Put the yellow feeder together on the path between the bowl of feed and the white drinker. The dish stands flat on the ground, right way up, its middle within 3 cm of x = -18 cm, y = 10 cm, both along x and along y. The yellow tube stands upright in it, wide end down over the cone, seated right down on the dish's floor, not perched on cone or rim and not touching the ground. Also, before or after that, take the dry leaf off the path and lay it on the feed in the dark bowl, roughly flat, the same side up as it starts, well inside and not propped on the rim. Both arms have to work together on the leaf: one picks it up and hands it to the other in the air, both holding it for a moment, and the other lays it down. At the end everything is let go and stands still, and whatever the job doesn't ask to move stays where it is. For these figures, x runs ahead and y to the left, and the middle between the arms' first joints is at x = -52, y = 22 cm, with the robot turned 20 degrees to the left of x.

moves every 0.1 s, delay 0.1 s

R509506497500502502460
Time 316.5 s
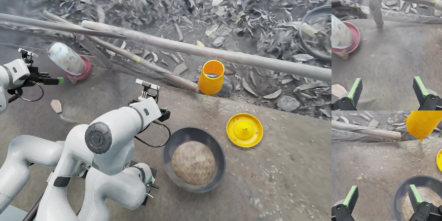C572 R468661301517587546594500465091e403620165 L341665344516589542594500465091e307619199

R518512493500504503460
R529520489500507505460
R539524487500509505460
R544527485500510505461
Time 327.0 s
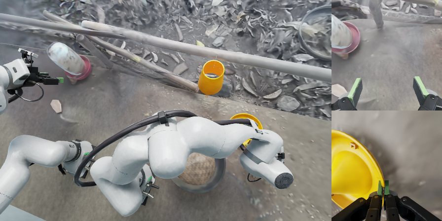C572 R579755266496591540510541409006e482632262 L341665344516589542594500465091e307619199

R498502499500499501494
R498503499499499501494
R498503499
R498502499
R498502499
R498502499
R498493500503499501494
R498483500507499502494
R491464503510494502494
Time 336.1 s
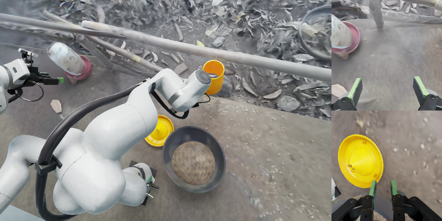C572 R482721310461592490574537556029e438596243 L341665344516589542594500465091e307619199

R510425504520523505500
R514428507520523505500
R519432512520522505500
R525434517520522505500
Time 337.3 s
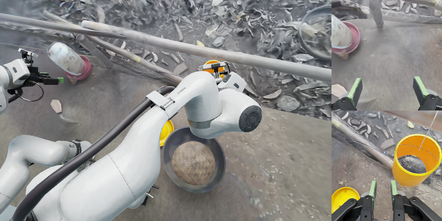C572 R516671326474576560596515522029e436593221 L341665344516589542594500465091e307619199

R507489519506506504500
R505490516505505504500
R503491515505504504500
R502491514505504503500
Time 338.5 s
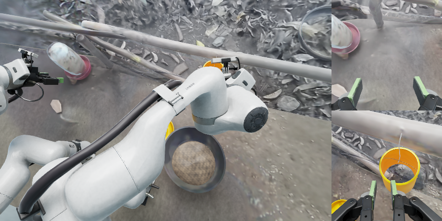C572 R522667331479571567598515514029e437593224 L341665344516589542594500465091e307619199

R495497507502501503500
R496498504
R498499502
hold
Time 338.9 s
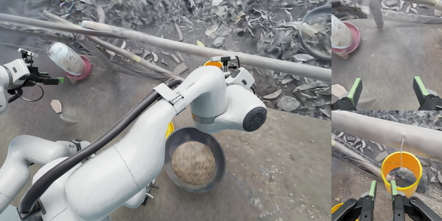C572 R521666333478570568598517514029e437593225 L341665344516589542594500465091e307619199

hold
hold
R497505505
R495510510
R493517517
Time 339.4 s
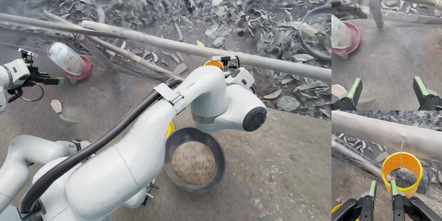C572 R521666334478569569597518514029e437593225 L341665344516589542594500465091e307619199

R493522521
R493524521
R495519514
R496516511
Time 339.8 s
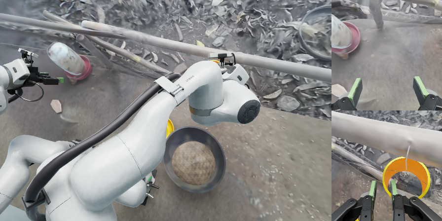C572 R519671340477569568597520513029e438594229 L341665344516589542594500465091e307619199

R497512509
R497511508501499497500
R497510507501499497500
R497510507500499497500
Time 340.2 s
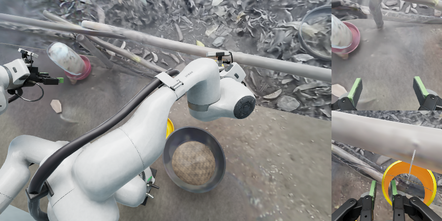C572 R518674343477569568597520513029e439594232 L341665344516589542594500465091e307619199

R497510506500499497500
R497510506501498497500
R497510506501499497500
R498508504
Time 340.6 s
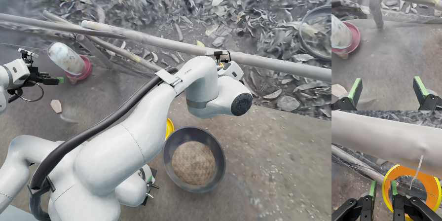C572 R517676345477570568597520513029e439594234 L341665344516589542594500465091e307619199

R499506502
R499504500
R499503499
R499503499
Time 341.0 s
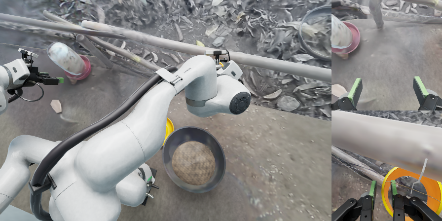C572 R517678346477570568597520512029e439594235 L341665344516589542594500465091e307619199

R499503499
R499503498
R499502498
R499501497
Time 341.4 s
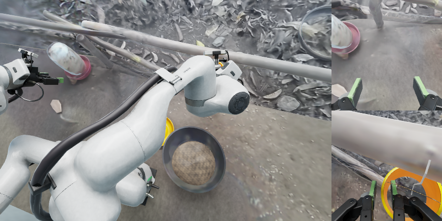C572 R517678347478570568598517513029e439594235 L341665344516589542594500465091e307619199

R499499497
R500498498
R500498498
R499497498
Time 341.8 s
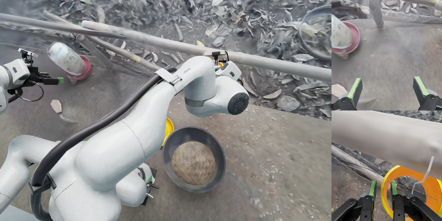C572 R517679346478570568598517513029e439594235 L341665344516589542594500465091e307619199

R499497499
R498498499
R498499499
hold
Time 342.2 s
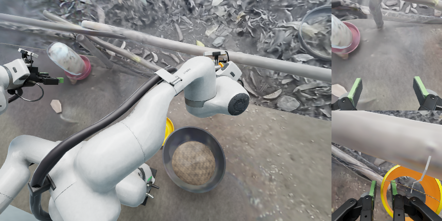C572 R517678346479570568598517513029e439594235 L341665344516589542594500465091e307619199

hold
hold
hold
R500500500500499501470
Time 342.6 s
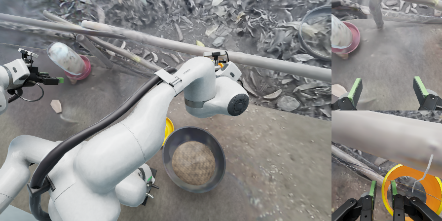C572 R516678346478570568598517513029e439594234 L341665344516589542594500465091e307619199

R500500500500499501470
R500500500500499501473
R500500500500499501482
R500500501500499500492
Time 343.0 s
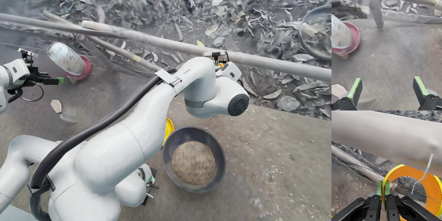C572 R516678346478570568598517514007e439594234 L341665344516589542594500465091e307619199

R500500501500500500493
R500500501500500500493
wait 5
R501493501
R501487501
R501484501
R501483500
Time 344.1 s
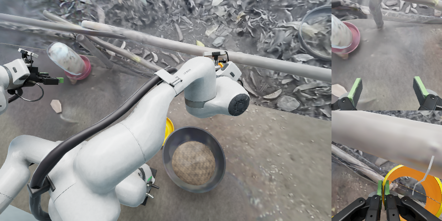C572 R516677346478569568597517514007e439594234 L341665344516589542594500465091e307619199

R501486499
R501490498
R501493497
R501495497
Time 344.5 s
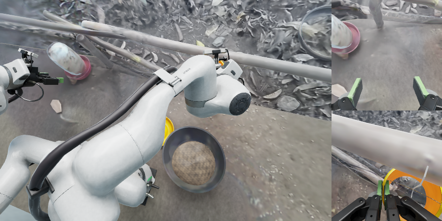C572 R516675347477568569597517515007e439594233 L341665344516589542594500465091e307619199

R501496497497501501493
R501496497
R501497498
R501498499
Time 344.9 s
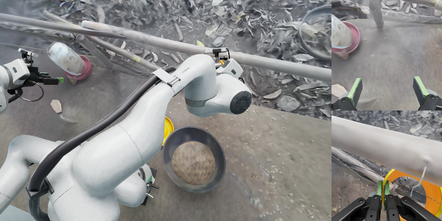C572 R516674346477569568597518514007e439594233 L341665344516589542594500465091e307619199

hold
hold
hold
hold
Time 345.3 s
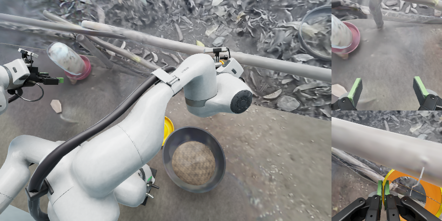C572 R516673346477570568597518514007e439594233 L341665344516589542594500465091e307619199

R499501497
R498501494
R496501487
R493502481
R488505469
R483507460
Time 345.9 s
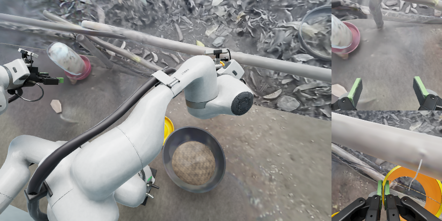C572 R517674343478571567597518514007e438594231 L341665344516589542594500465091e307619199

R478508453
R474508451502498500493
R472508451503497499493
R464510460503493499493
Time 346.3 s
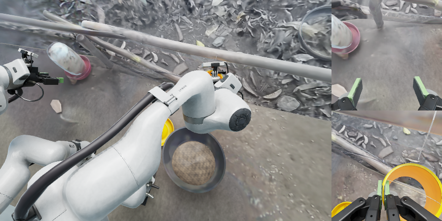C572 R513676331476571566597519514007e435593221 L341665344516589542594500465091e307619199

R456512468503489498493
R450514474503485498493
R461511483503488498493
R461512486503487499493
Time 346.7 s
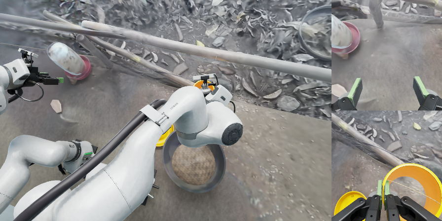C572 R503679321470571564595520523007e432593211 L341665344516589542594500465091e307619199

R459513486503486498493
R453516485503484498493
R463512489503488498493
R461512490503487499493
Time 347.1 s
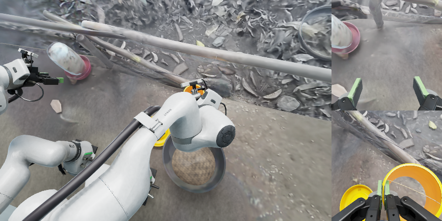C572 R492682317462571559592520534007e430594207 L341665344516589542594500465091e307619199

R458513489504486499493
R453515488504484499493
R462512492504488498493
R462511491503488498493
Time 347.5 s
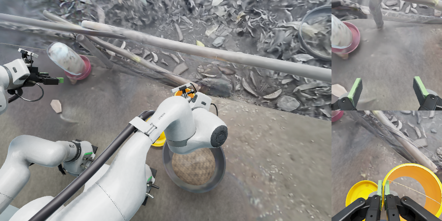C572 R482686314455571555587520545007e428595203 L341665344516589542594500465091e307619199

R459512489504486498493
R455514485504484499493
R453515483504484499493
R453515481504483499493
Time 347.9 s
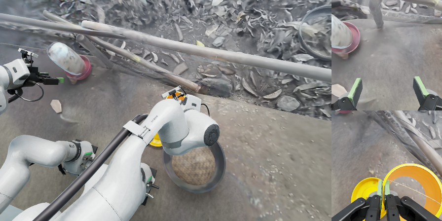C572 R472690310449571548581520556007e427596200 L341665344516589542594500465091e307619199

R453514479504483499493
R455513476504483499493
R458513473505483499493
R460512470505483499493
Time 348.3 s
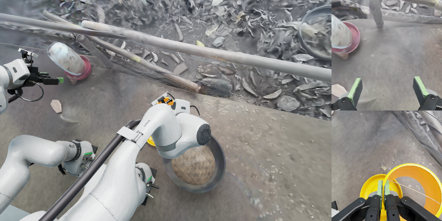C572 R460695302442571539571521567007e425597195 L341665344516589542594500465091e307619199

R462511468505483500493
R466509464505483500493
R471508463505484500493
R480505472506488500493
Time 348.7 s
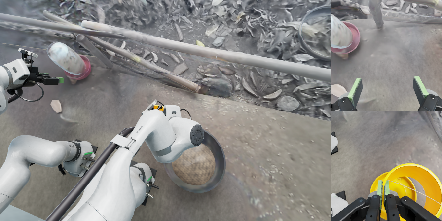C572 R450698292436572528558522578007e423599190 L341665344516589542594500465091e307619199

R483508477506491501493
R485510481506492501493
R486513482506492501493
R488510488505494501493
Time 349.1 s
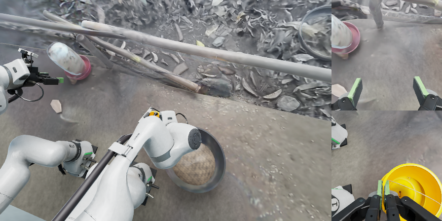C572 R447701285434571523551521583007e421601186 L341665344516589542594500465091e307619199

R490510491505495501493
R491509494505496501493
R492510494505496501493
R493510495505496501493
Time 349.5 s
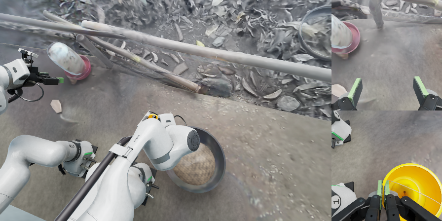C572 R445703282433571520548521585007e421601186 L341665344516589542594500465091e307619199

R493510495505496501493
R494511496505497501493
R494511496505497501493e497499503
R496510498505497500493e497498504
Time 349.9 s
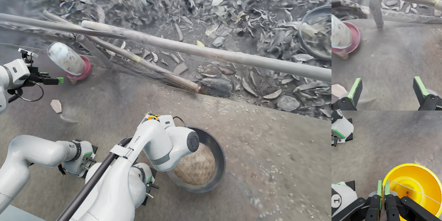C572 R443705280432571519545521587007e421601185 L341665344516589542594500465091e307619199

R497508499505498500493
R498507501504498500493
R498506501504499500493
R497506502504499500493
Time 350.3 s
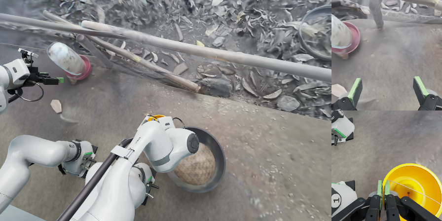C572 R443706279431570519545520587007e421601186 L341665344516589542594500465091e307619199

R497506502504499500493
R498505503503499500493
R499503504
R499501504
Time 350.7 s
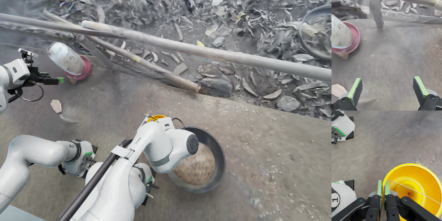C572 R443707278431570519543519588007e420601186 L341665344516589542594500465091e307619199

R499500504
R500499503
R500499502
hold
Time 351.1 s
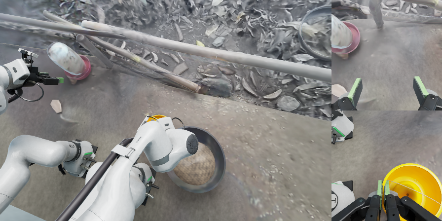C572 R442708279431570520544518588007e420601186 L341665344516589542594500465091e307619199

hold
hold
R500508502501500499493
R500517504501500498493
R499523503
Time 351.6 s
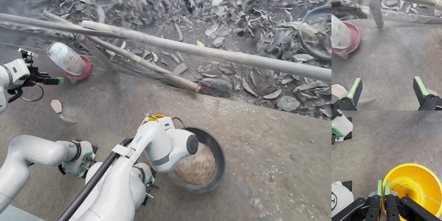C572 R443708280432570521544517588007e421600187 L341665344516589542594500465091e307619199

R498524502
R497521501
R498518501
R498514502
